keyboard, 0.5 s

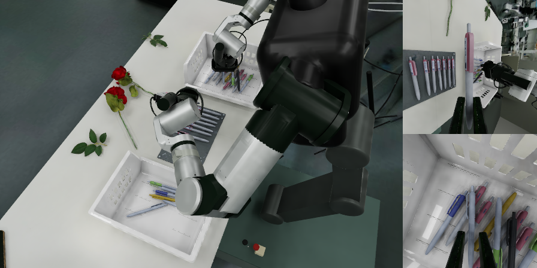R 105 956 983, 0 94 34, 100 0 0, 18. L -36 789 658, 13 62 78, 22 -78 59, 10. Camera 1007, 0 84 55, 100 0 0

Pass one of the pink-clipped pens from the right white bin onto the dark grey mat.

R> x1 L> d53 f137 s21 k30 e4 j4 x10
